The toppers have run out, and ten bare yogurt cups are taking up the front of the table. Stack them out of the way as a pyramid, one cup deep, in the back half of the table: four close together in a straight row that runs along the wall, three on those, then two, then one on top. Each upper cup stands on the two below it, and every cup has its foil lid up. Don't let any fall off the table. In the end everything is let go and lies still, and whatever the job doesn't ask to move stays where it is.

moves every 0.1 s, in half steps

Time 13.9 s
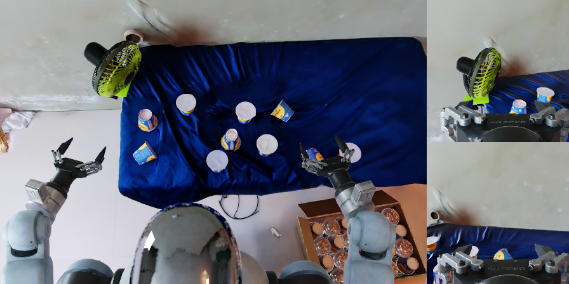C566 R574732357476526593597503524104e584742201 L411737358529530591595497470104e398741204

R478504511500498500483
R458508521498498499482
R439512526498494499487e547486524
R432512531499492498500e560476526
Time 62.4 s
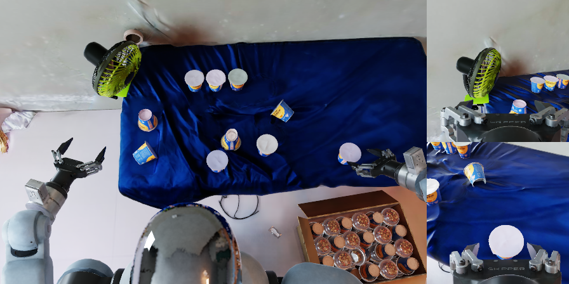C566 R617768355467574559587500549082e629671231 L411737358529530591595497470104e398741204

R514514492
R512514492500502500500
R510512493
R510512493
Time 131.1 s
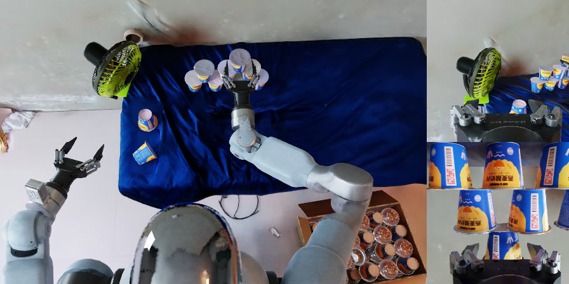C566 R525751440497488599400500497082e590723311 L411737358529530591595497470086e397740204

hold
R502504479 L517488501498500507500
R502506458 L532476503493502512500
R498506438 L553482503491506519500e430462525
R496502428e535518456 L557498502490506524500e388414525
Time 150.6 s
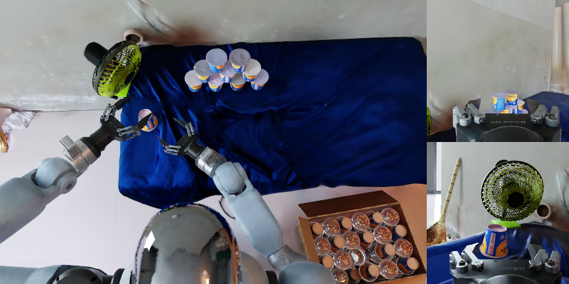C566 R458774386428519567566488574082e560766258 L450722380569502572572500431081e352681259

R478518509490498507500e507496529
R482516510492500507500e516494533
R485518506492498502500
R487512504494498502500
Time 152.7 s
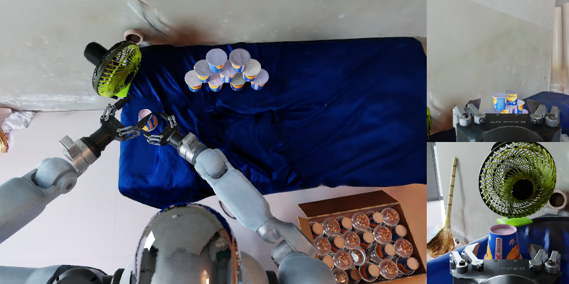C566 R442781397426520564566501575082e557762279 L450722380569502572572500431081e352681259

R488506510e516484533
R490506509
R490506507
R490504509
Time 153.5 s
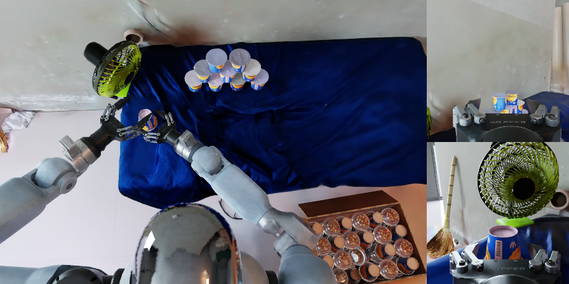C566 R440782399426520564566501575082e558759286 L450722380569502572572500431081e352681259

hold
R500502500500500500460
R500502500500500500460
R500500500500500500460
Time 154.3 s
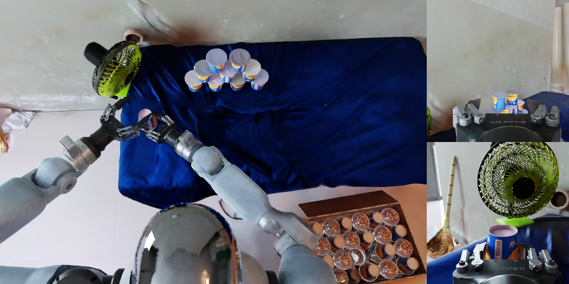C566 R440782399426521564566501575056e559759286 L450722380569502572572500431081e352681259

R500450500
R499422502510498491490
R501408504518496482490
R511416507522494477490e545464547
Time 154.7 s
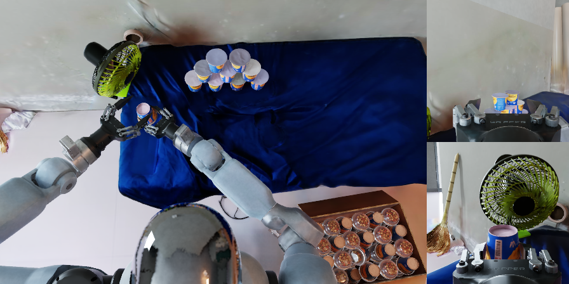C566 R441770400428524565564489576056e563756290 L450722380569502572572500431081e352681259

R520430511526494474490e553456551
R529444514525494472490
R529450512525492472490
R529456514525492472490
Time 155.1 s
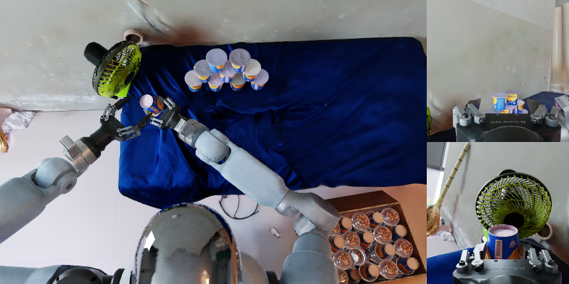C566 R448761403430528566555463574056e572748298 L450722380569502572572500431081e352681259

R529460514525492472490
R529464512525492472490
R529466512525494472490
R527468513525494472490
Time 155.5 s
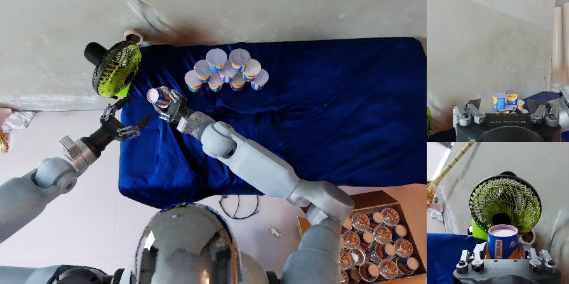C566 R454755406434531568541439568056e580739304 L450722380569502572572500431081e352681259

R524468512526492474490
R529470512525492472490
R528472510525494472490
R524470512525494472490
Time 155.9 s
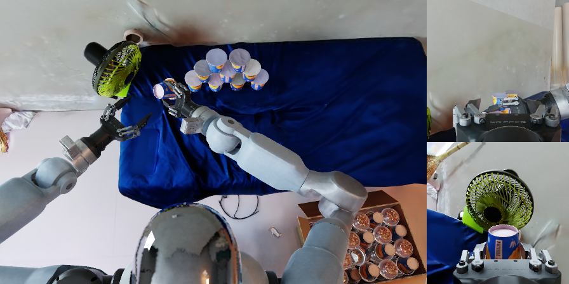C566 R461750409437532571523421557056e586730309 L450722380569502572572500431081e352681259

R524474510525494472490
R527472513526494474490
R526476511525494472490
R527476513525496472490
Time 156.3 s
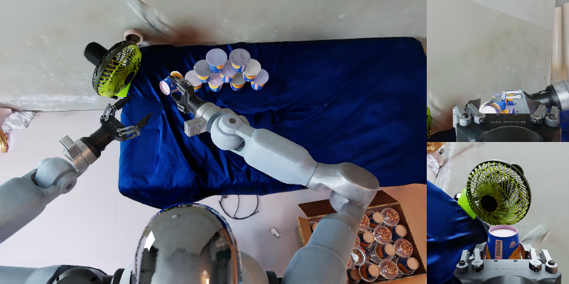C566 R467746412441532574503409541056e591722312 L450722380569502572572500431081e352681259

R524474512525496472490e514474506
R526476511525496472490e514478504
R526476511526498474490
R526478511525498472490
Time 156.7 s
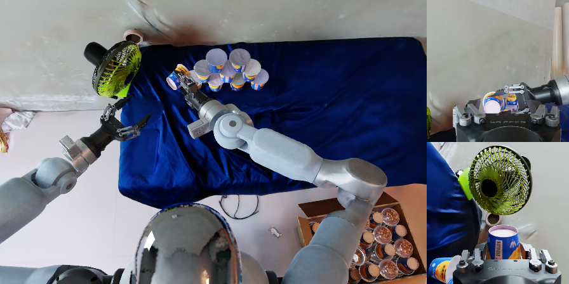C566 R473742415446529579482404523056e594716313 L450722380569502572572500431081e352681259

R524480510525498472490
R527476513525500472490
R526480511525500472490e508486500
R526478511525500472490e508494498
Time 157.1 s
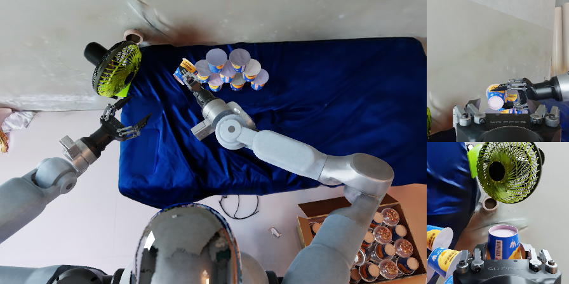C566 R479738418452525584461408505056e596710314 L450722380569502572572500431081e352681259

R526482511523502472490
R526480511523504472490
R527478513525504472490
R529480512525504472490e503502497
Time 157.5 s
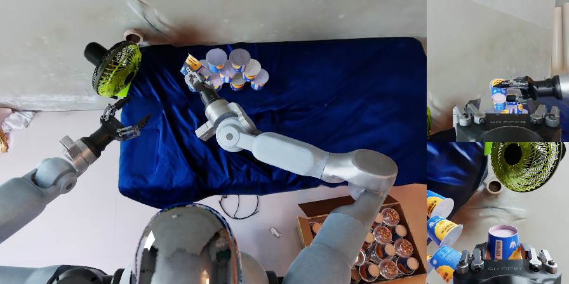C566 R485734421459519589442419490056e597706315 L450722380569502572572500431081e352681259

R531482512523506470490e502512493
R531486512521506473490
R527482513523506472490
R534484515523510472490e498508499
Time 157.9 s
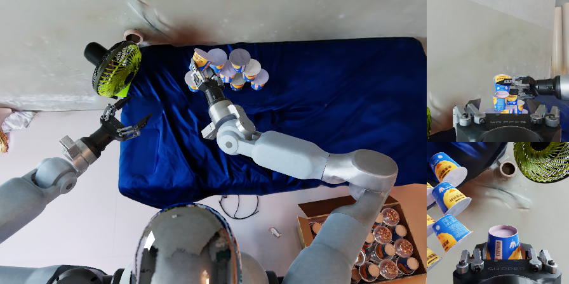C566 R492731424467511594425437481056e597706315 L450722380569502572572500431081e352681259

R532480516523510472490e496520495
R531488514519512473490
R534486515519512473490
R534484517521512473490e495516497
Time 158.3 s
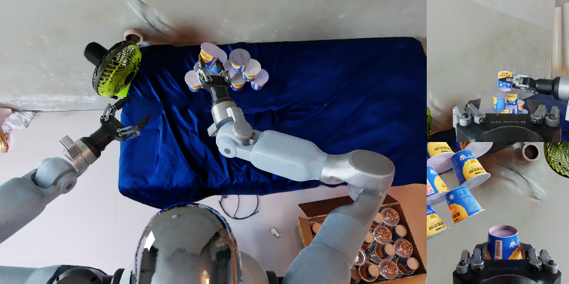C566 R499727427477501597412458479056e596708315 L450722380569502572572500431081e352681259

R537482520521514473490e494526493
R540494522520516475490
R542490523519516473490
R543498527517516474490
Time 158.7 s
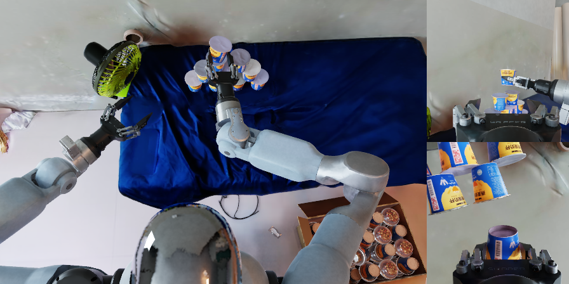C566 R507725431487490599403479485056e594711315 L450722380569502572572500431081e352681259

R540496530516514477490e489520499
R530502523510510485490e492526494
R522514518505510490490
R513514517506508492490
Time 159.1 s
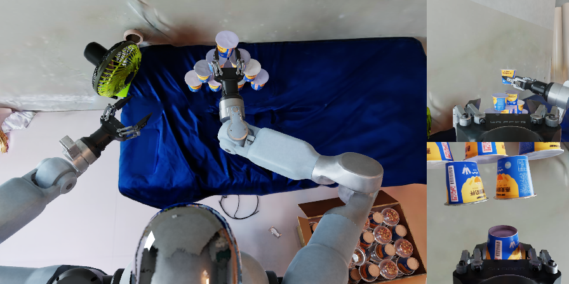C566 R513725436493484598401491491056e592714315 L450722380569502572572500431081e352681259

R509516516506506492490
R510516514504504493490
R507512510503504495490e492522494
R507510508503504495490e491526492
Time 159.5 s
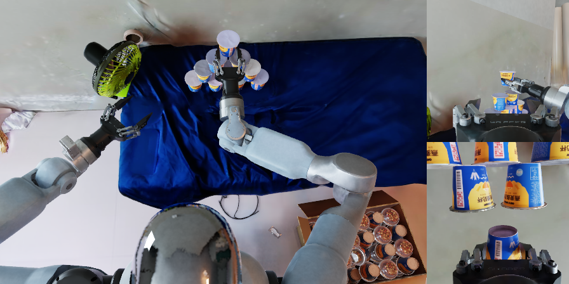C566 R514728438495481598400497494056e590716316 L450722380569502572572500431081e352681259

R507512508503504497490
R507510510503504497490
R506506507
R503502503
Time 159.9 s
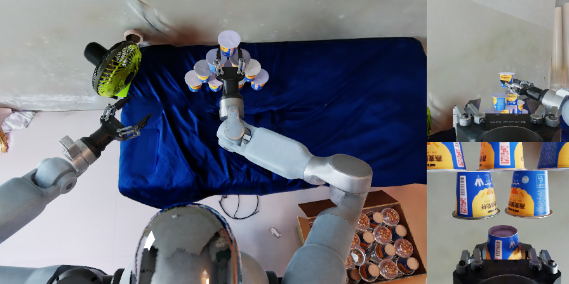C566 R515729440496480598400499496056e588718316 L450722380569502572572500431081e352681259

hold
hold
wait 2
R498512499
R499520498
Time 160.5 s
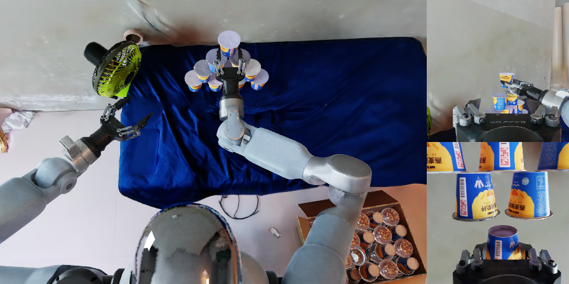C566 R515730440497480598400499496056e587719316 L450722380569502572572500431081e352681259

R499524498
R500520500
R500516500e495524489
R500516500e494526487
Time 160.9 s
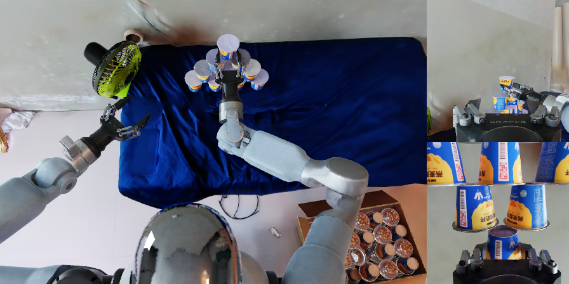C566 R515734439496480598400499496056e586722315 L450722380569502572572500431081e352681259

R504518501
R502512501
R502504501
hold
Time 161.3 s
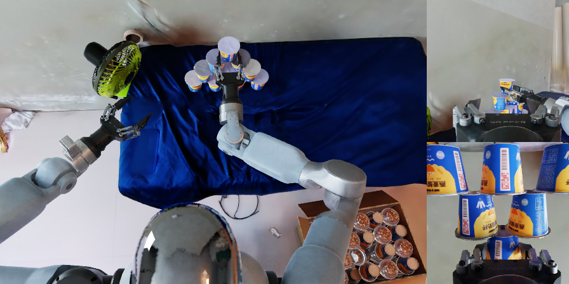C566 R515737440496480598400499496056e586724314 L450722380569502572572500431081e352681259

hold
hold
R500500500502500499528
R500500500502500499528
R500502500499500498523
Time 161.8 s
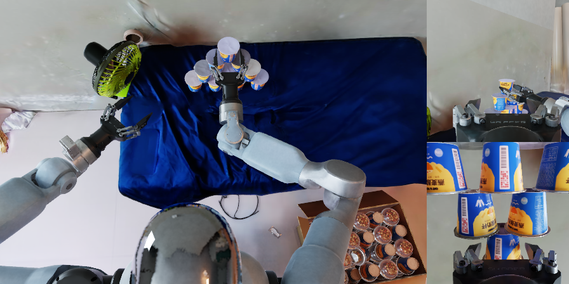C566 R515736440496479598400499496078e586724314 L450722380569502572572500431081e352681259

R502504499498500499507
hold
hold
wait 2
R501504481
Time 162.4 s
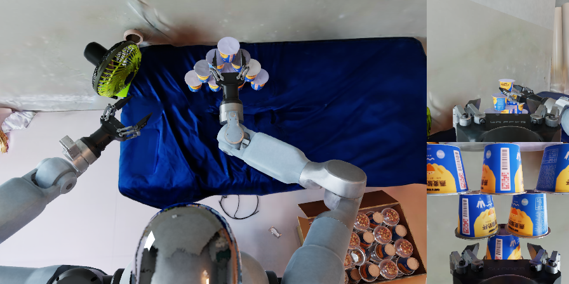C566 R515736439496479598400500496082e587724313 L450722380569502572572500431081e352681259

R501508462
R497518440
R496524428e522528462
R496524424e523532458
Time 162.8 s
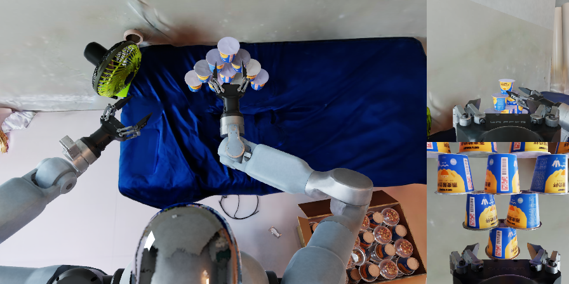C566 R516739427496479598400500496082e591726308 L450722380569502572572500431081e352681259

R500520431
R499514442
R496510464
R497512470
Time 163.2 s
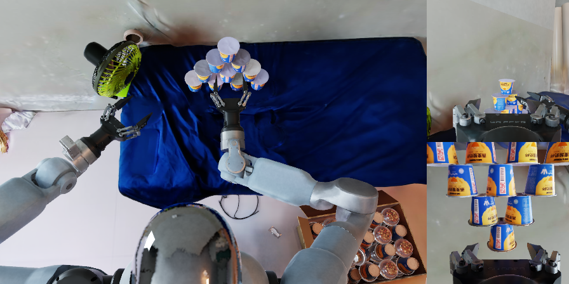C566 R516740417496479598400500496082e594729303 L450722380569502572572500431081e352681259

R501510468e506518477
R499514467e505520476
R501512475
R503504480
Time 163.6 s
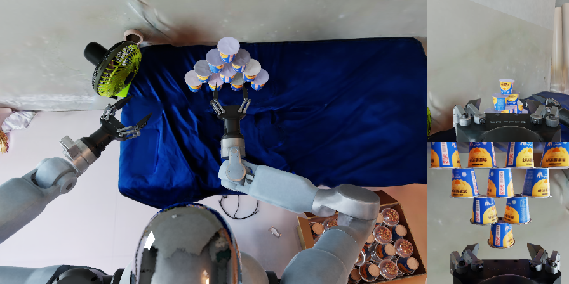C566 R516742412496480598400500496082e595731300 L450722380569502572572500431081e352681259

R501504483
R499506484
R499508484e501516483
R501508483e501516481
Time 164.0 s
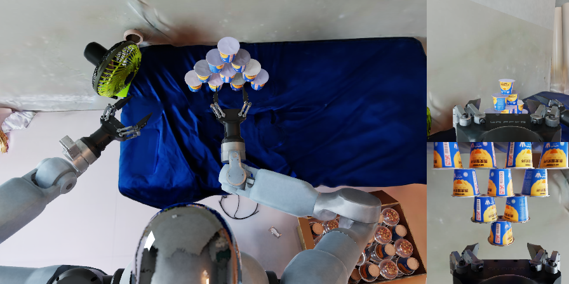C566 R516743409496480598400500496082e596732298 L450722380569502572572500431081e352681259

R502506487
R500502494
hold
hold
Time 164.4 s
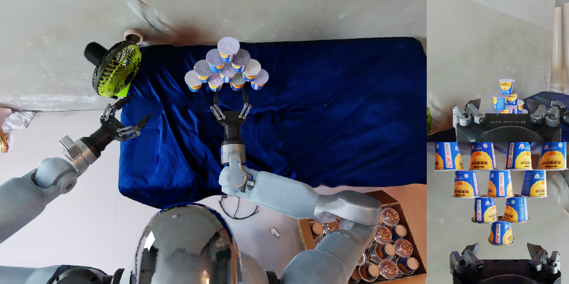C566 R516743408496480598400500496082e597733297 L450722380569502572572500431081e352681259

hold
hold
hold
hold
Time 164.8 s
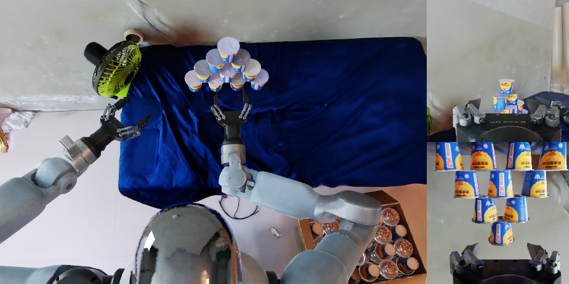C566 R516743408496480598400500496082e597733296 L450722380569502572572500431081e352681259

hold
hold
hold
hold
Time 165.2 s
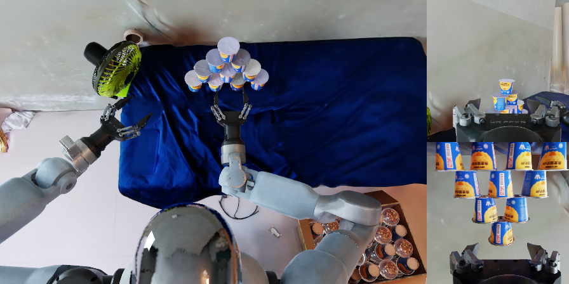C566 R516743408496480598400500496082e597733296 L450722380569502572572500431081e352681259

hold
hold
hold
hold
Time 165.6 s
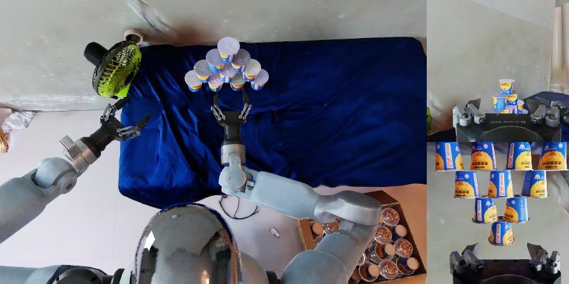C566 R516743408496480598400500496082e596733296 L450722380569502572572500431081e352681259

done
